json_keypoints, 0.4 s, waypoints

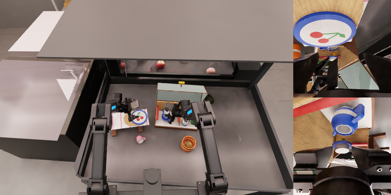R 529 -117 137, 46 59 -67, -85 51 -14, 45. L 523 106 186, 24 -67 -70, 97 19 15, 83. Camera -84 30 1219, 57 0 -82, -3 -100 -2
{"right": {"points": [474.7, -187.2, 216.9, 557.1, -133.2, 141.0, 501.9, -100.4, 132.2]}, "left": {"points": [493.7, 186.4, 270.7, 572.6, 115.9, 194.3, 472.8, 96.4, 178.6]}}

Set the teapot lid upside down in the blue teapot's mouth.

{"right": {"points": [474.7, -187.2, 216.9, 546.6, -127.0, 139.4, 512.4, -106.6, 133.8]}, "left": {"points": [504.1, 189.6, 259.3, 574.6, 121.1, 173.0, 475.1, 91.9, 177.4]}}
